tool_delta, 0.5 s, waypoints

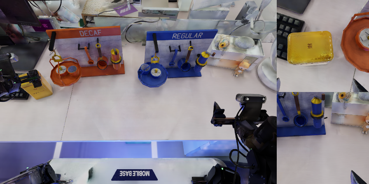R 324 507 232, 0 42 91, 100 0 0, 87. L -419 534 331, -17 78 60, 95 -4 32, 86. Camera 716, 2 88 48, 100 -2 0

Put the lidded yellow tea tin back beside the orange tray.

R500500500500500500501 L437533425480539519501
